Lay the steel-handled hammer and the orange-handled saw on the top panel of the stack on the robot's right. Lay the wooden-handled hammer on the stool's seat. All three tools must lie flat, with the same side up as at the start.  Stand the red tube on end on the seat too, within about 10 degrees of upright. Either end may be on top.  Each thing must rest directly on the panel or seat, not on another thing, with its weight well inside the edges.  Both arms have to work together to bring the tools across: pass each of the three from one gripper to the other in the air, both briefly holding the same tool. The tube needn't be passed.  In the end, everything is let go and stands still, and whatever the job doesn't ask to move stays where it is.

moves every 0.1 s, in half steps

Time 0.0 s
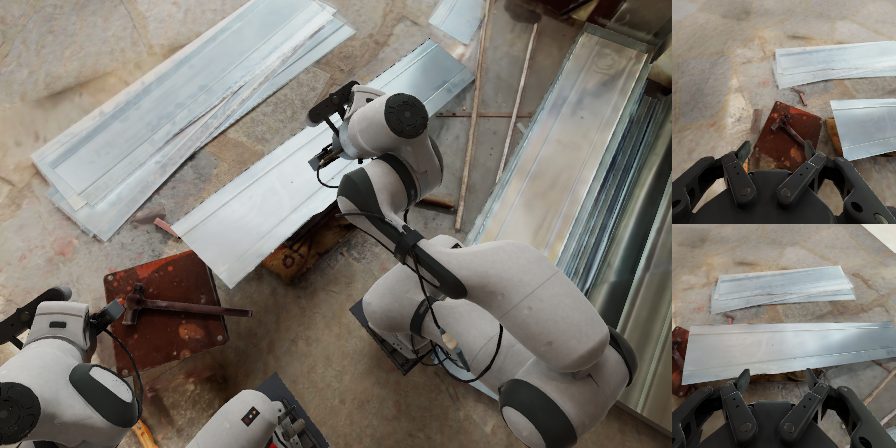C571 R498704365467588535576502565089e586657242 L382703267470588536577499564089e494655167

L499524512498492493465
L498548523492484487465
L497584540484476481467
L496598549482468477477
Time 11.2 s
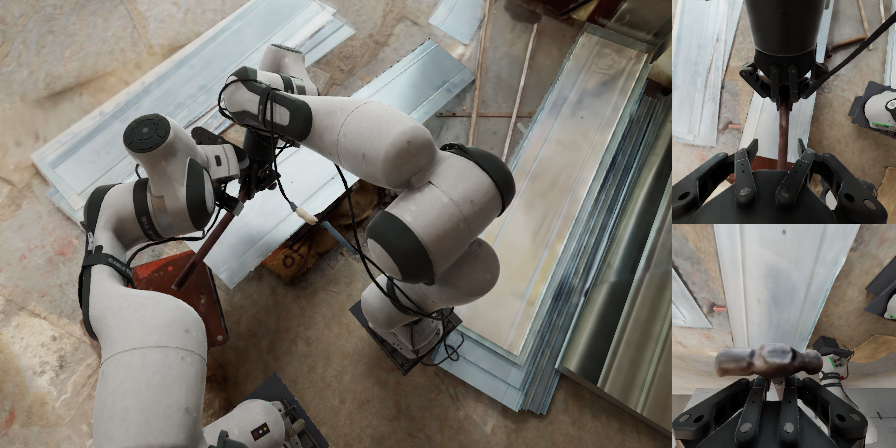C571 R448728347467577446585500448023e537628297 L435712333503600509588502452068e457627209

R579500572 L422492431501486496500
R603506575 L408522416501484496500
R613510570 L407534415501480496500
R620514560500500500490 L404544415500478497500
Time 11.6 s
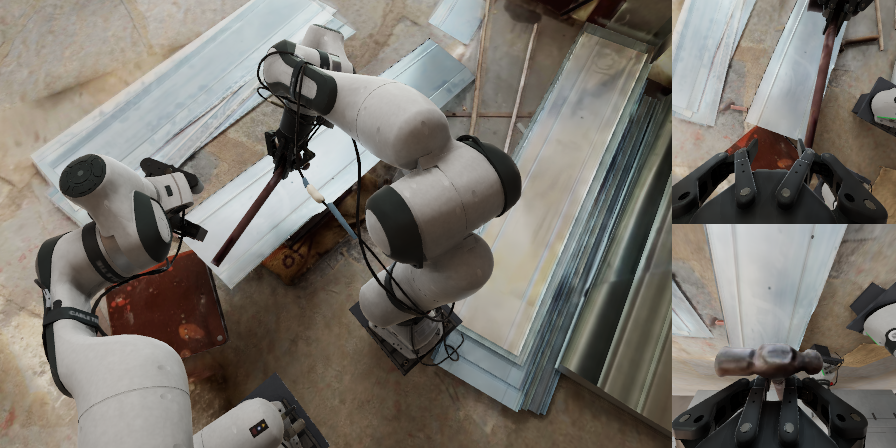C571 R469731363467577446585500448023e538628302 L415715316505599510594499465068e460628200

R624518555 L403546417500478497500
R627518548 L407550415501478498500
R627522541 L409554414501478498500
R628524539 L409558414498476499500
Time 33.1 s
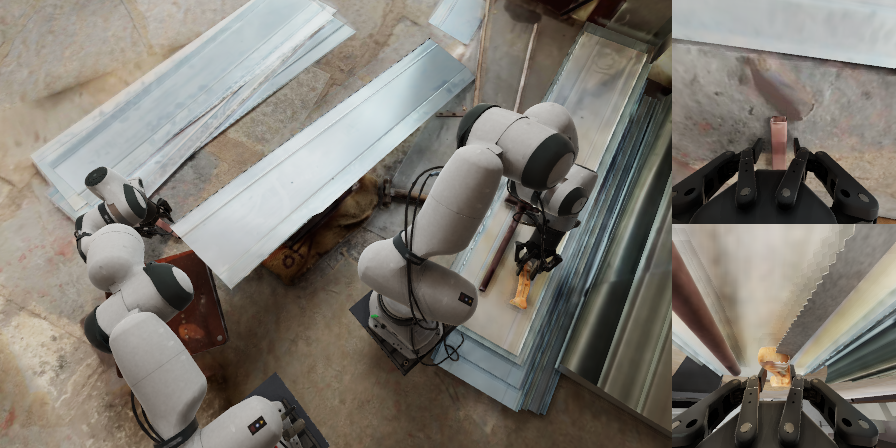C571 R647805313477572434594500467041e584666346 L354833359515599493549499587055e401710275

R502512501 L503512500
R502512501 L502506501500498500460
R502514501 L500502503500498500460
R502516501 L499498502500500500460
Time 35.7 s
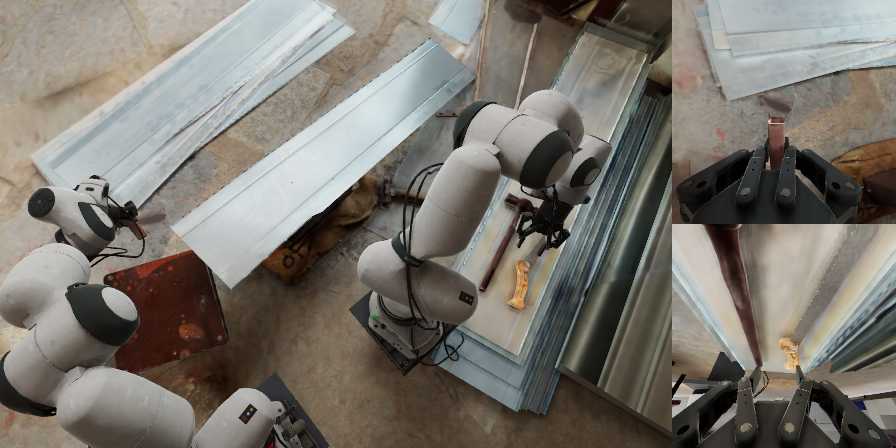C571 R645792332470573438589499455060e581662345 L345788349505597525582482554025e398661251

R415478593501548498500 L504418465538536513490
R405488593502552497500 L506426465536534512490
R399498591504554498500 L506436465534534511490
R398506589507554498500 L512438467533532510490
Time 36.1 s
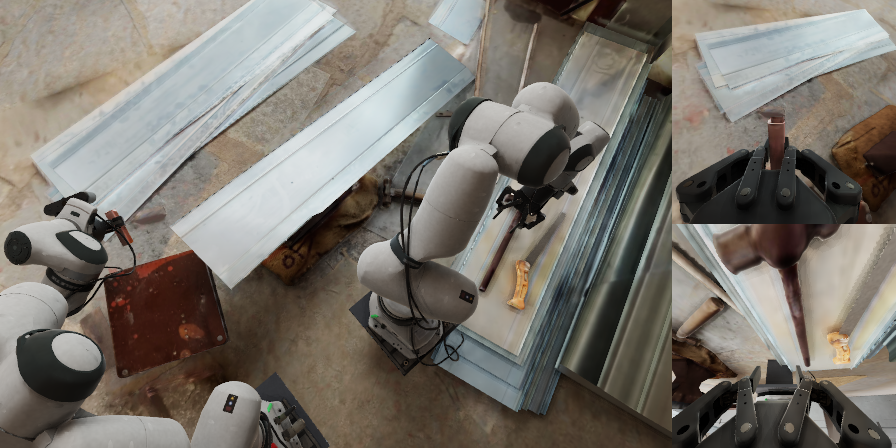C571 R626790351451575455565498424060e578660345 L345773342505588547594480527025e396651232

R394516588507554498500 L515440466534530505490
R397524587505554496500 L518442463535530506490
R398534586505554494500 L521444458538534506490
R399538584505554494500 L525446454541534506490
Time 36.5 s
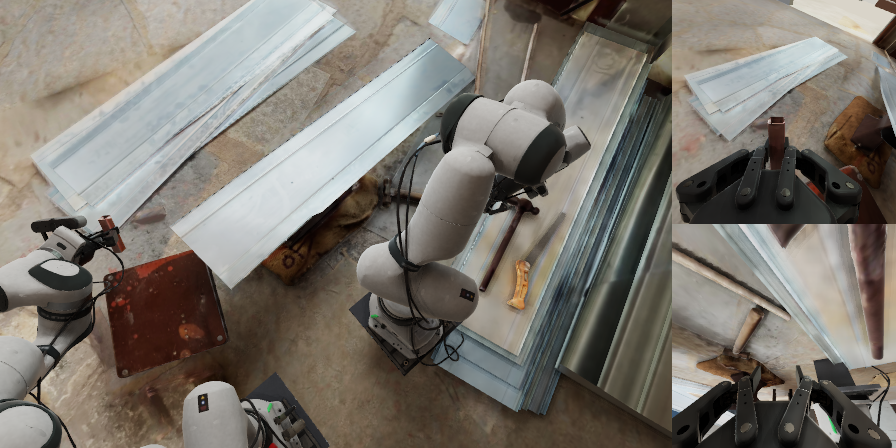C571 R604796369440577480530499405060e573656344 L348763333514575565598482500025e390653207

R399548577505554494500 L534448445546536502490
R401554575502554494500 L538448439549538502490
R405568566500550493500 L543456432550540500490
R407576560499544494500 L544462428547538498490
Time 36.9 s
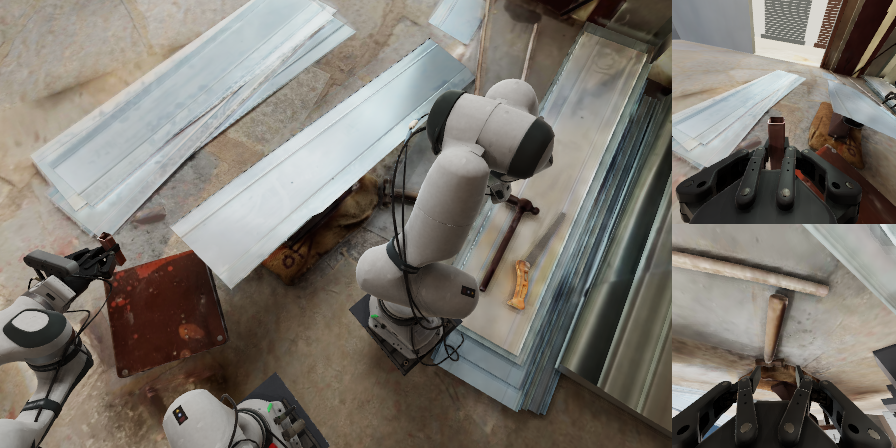C571 R584808384440580504493499400060e568656346 L356755320534550580594488468025e385669177

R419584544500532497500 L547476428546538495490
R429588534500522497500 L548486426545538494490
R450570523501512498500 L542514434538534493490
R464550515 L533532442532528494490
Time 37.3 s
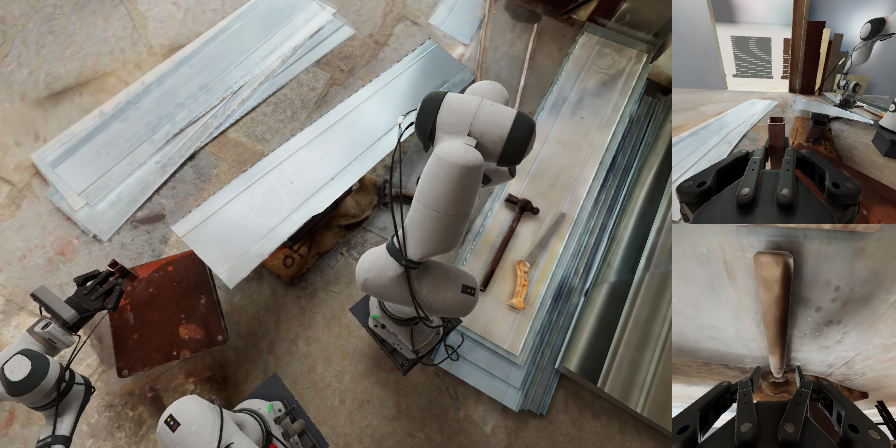C571 R570824389442581511479498402060e565663353 L366756305556523580582497443025e386687160

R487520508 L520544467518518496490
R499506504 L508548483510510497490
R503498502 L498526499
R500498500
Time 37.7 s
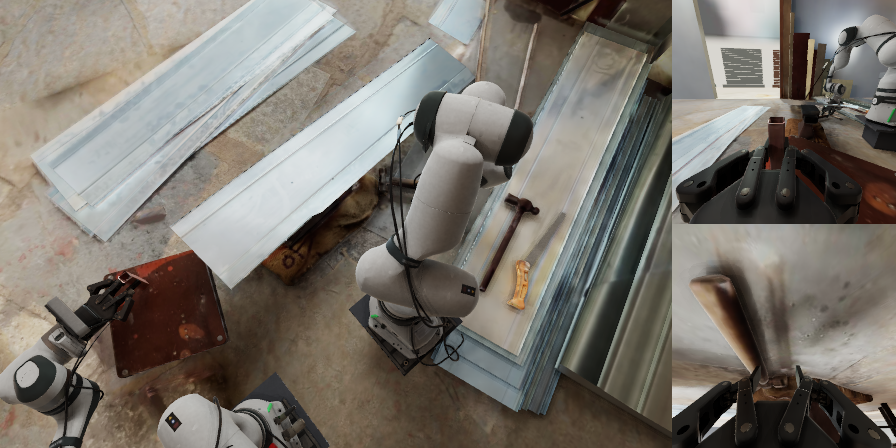C571 R569826390442581512478499402060e565665354 L368764302561517577578499438025e384696160

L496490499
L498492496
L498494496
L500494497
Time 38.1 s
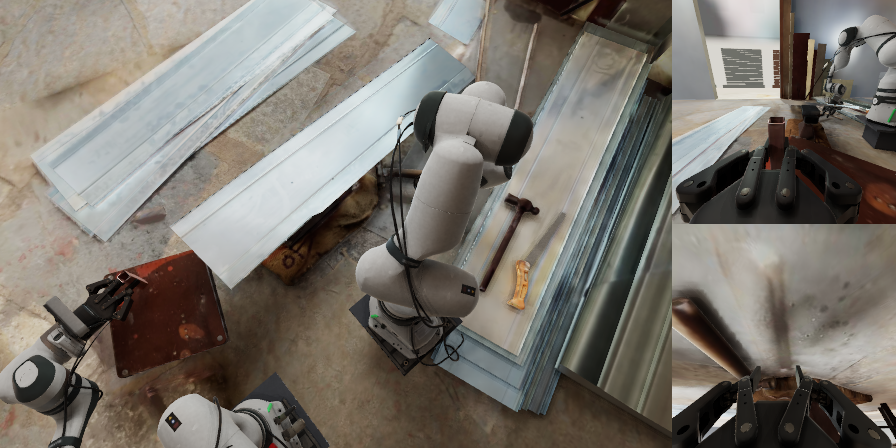C571 R569826390442581512479499402060e565665354 L368763302561517577579499438025e384696160

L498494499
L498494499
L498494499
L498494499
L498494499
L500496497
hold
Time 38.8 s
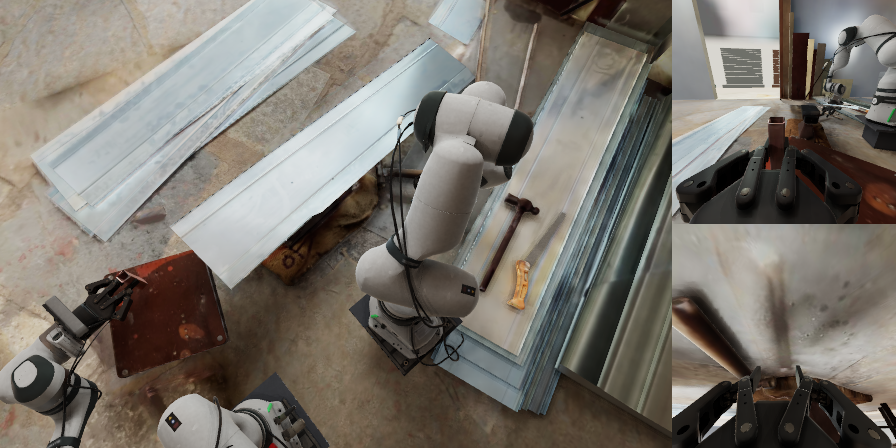C571 R569825390442581512479499402060e565665354 L368763302561517577578499438025e384696160

hold
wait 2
R492488517500496500500
R486474535500492500500
R478470563498486499500
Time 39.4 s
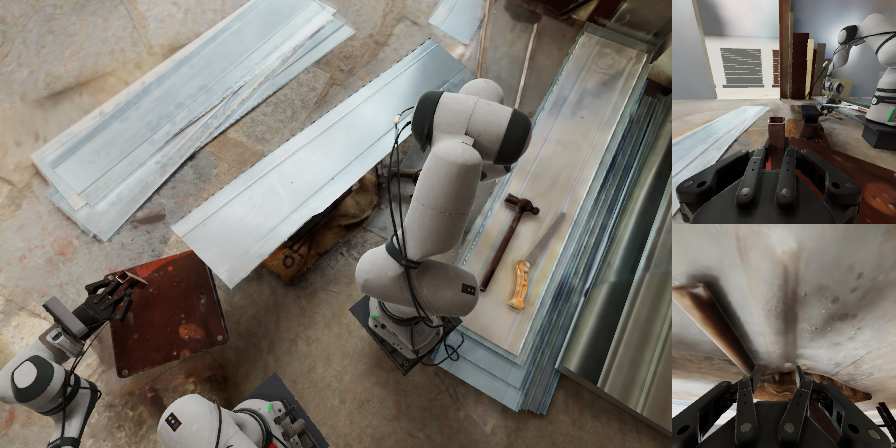C571 R567822395442581510483500402060e563664354 L368763302561517577578499438025e384696160

R475474574498482499500
R478500579498482499500
R486522575500484500500
R495534556500488500500
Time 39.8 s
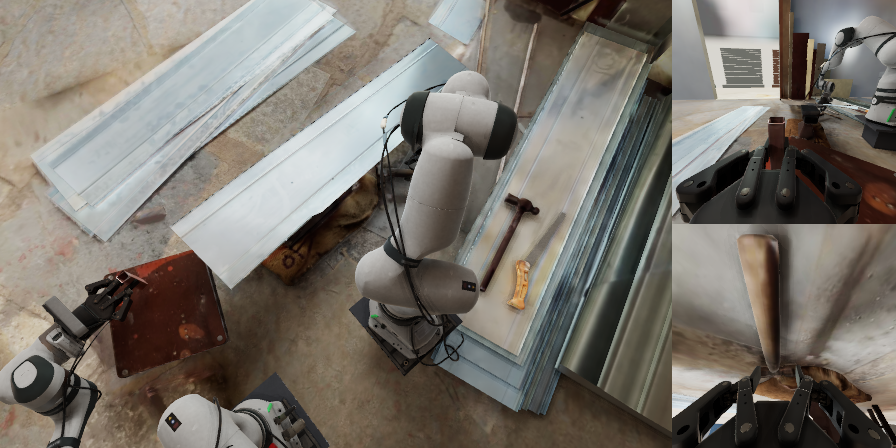C571 R563822411442581504495501400060e560668358 L368763302561517577578500438025e384696160

R500530540497494500500
R501512518
R501504506
hold
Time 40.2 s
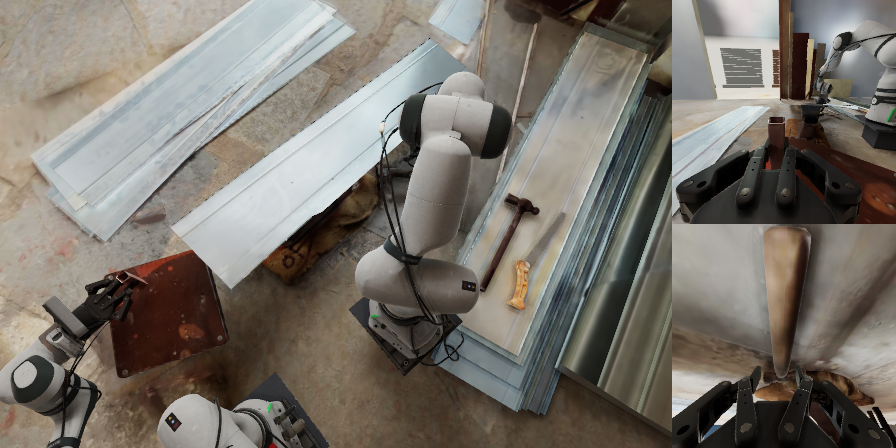C571 R562824414441581502497500400060e560672360 L368763302561517577578500438025e384696160

hold
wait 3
R497506500 L500502500
R494510498 L500506500
R491514498500502500500 L500508500
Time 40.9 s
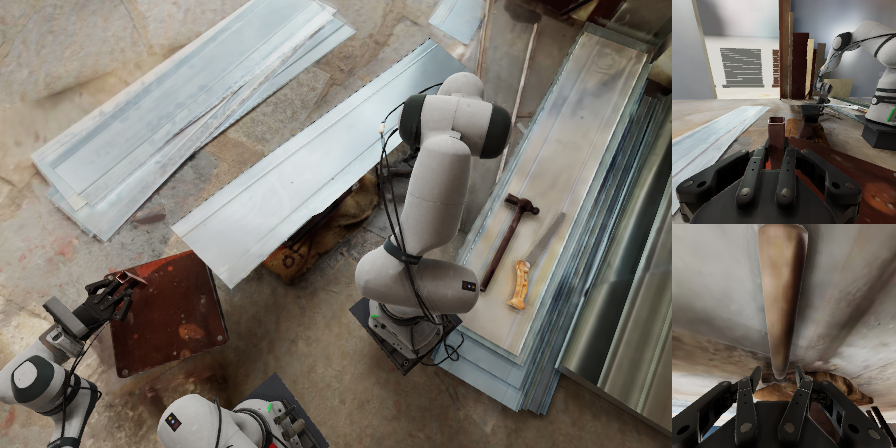C571 R562826414441581501497499400060e560673361 L368763302561517577578499438025e384696160

R492514501 L499510502
R492512501503504500500 L499508502
R493512500 L498508503
R494512498 L499510502
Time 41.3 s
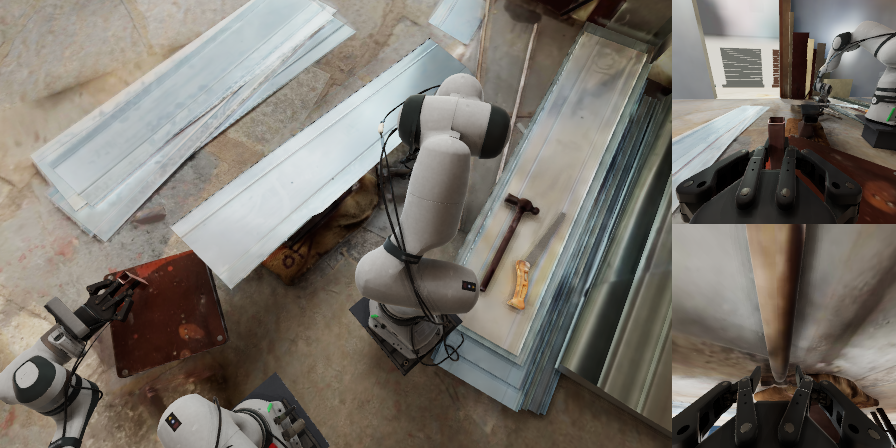C571 R560828414441581503495500400060e559674361 L368764302561517577578499438025e384696160

R493514500 L498512503
R493512502500502500500 L499510502
R493514502 L498508503
R493512502 L497510500
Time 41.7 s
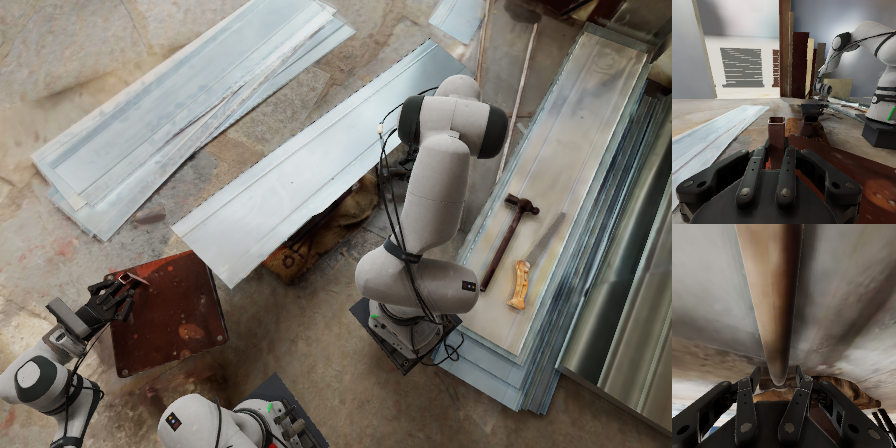C571 R559830413441581503494499400060e559675362 L368766302561517577578499438025e384697160

R492512501501502498500 L497510500
R492512501 L499510502
R492514501 L498510503
R492514501 L498510503
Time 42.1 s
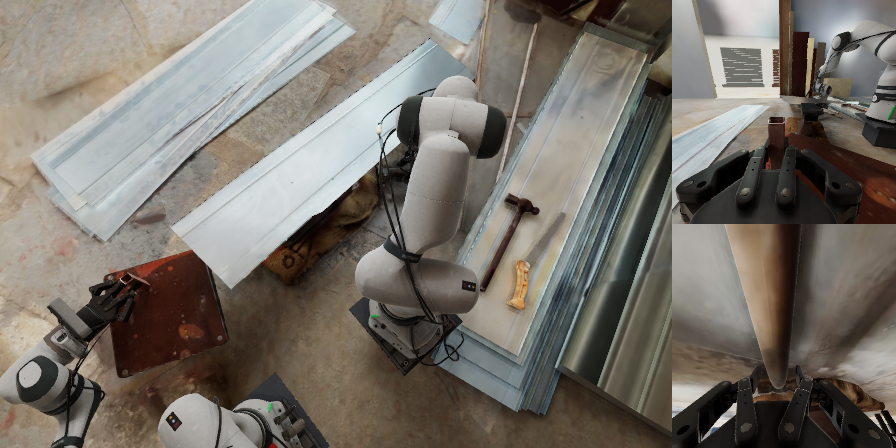C571 R557832413441581503493499400060e559676362 L368767302561517577578499438025e383698160

R496508502503502500460 L498512503
R499504502503502500460 L499512502
R502500501500500500460 L497514500
R500500500500500500460 L499512502
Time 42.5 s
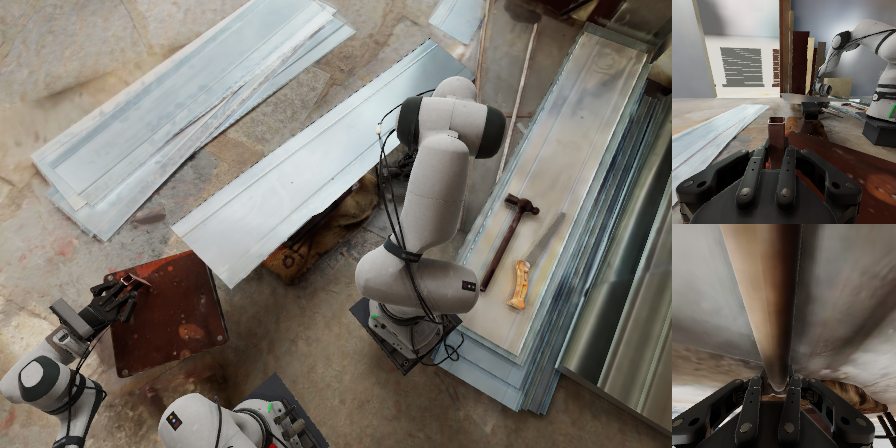C571 R557833413441581504493500400035e559677363 L368769302561517577578499438025e383698160

R499500502500500500465 L499514502
R499500502500500500465 L499514502
R499500502500500500465 L496516502
R500500500 L500500500
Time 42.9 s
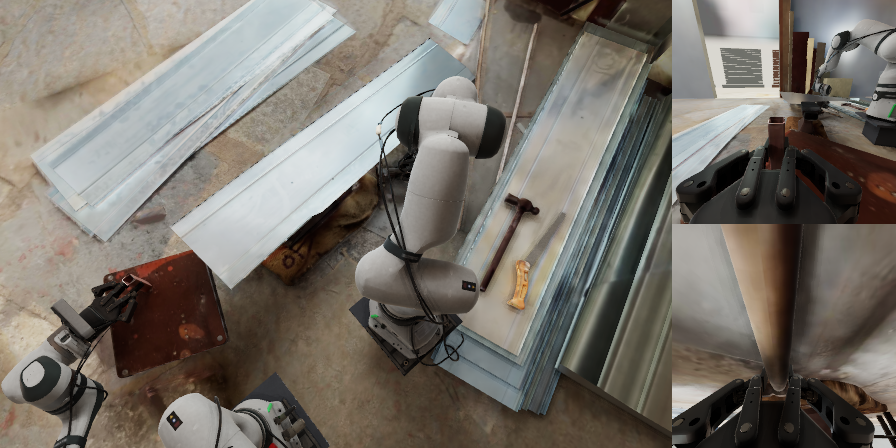C571 R557833414441581504493500400035e559677363 L368770302562517577578499438025e383699161

hold
hold
hold
hold
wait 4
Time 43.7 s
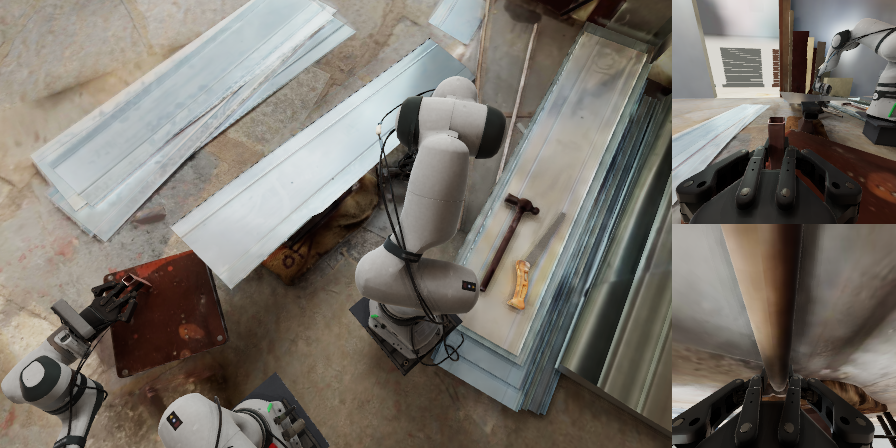C571 R557833414441581504493500400035e559677362 L368770302561517577578500438025e383699161

R504482498 L500500500501500498535
R508464496500498500490 L500500500501500498535
R535434484498488496490 L500500500500500500535
R554414471498480493490 L498502499500500500527
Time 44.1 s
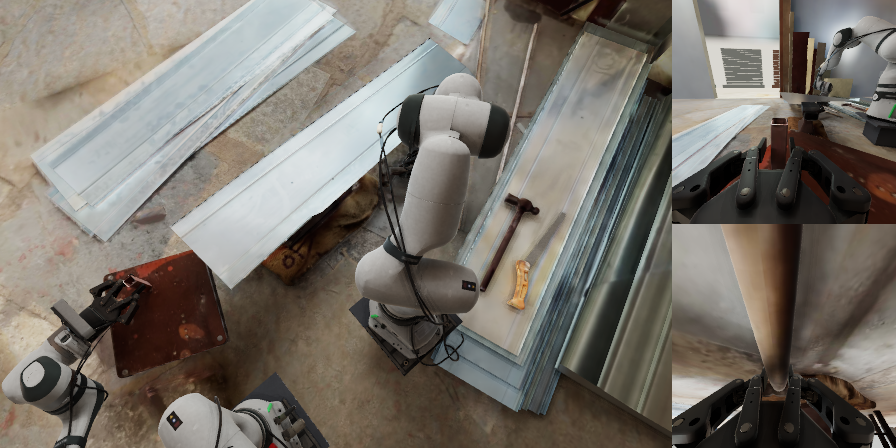C571 R562825412444583500499499400035e559671360 L368770302561517577578499438046e383699160

R572406451497474488490 L490498487500500500518
R571406439498468486490 L479496474500500500509
R546402429499468482490 L467490458
R517396430500472483490 L463488450
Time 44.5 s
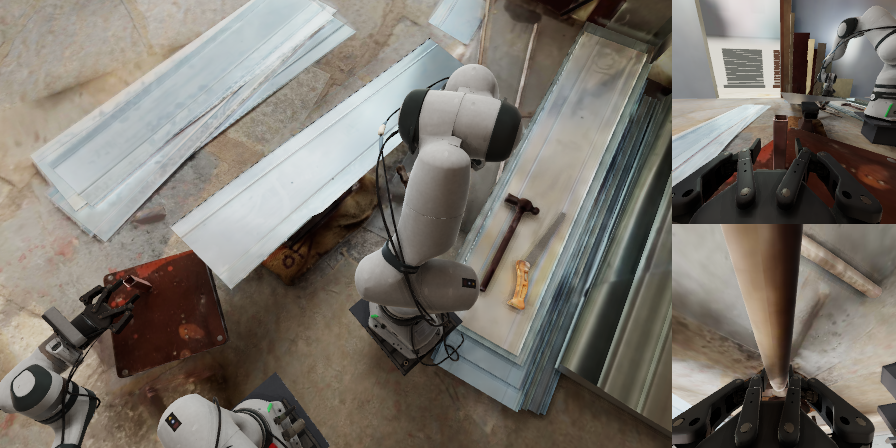C571 R575806400455588488520497402035e556656349 L363768296561517578579499438060e384697159

R470390433505478484490 L466482455499504502500
R448390436505482484490 L472476461496506502500
R424398445505490486490 L482468477494508505500
R414404451504494488490 L491464486494510505500
